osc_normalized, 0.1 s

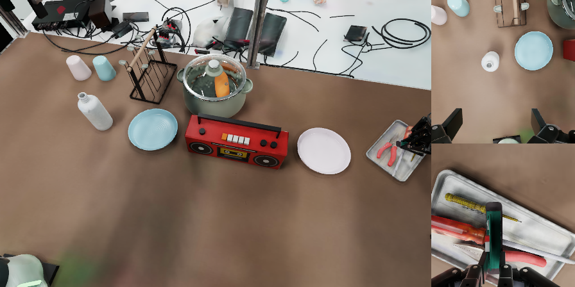R 653 -566 51, 9 10 -99, -99 15 -7, 18. L 534 501 460, -11 -2 -99, -13 -99 4, 88. Camera 138 -7 766, 47 11 -88, 21 -98 -1

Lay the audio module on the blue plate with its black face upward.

[-0.002, 0.008, 0.094, 0.000, 0.000, 0.000, 1.00, -0.005, -0.079, -0.026, -0.069, -0.045, -0.058, -1.00]
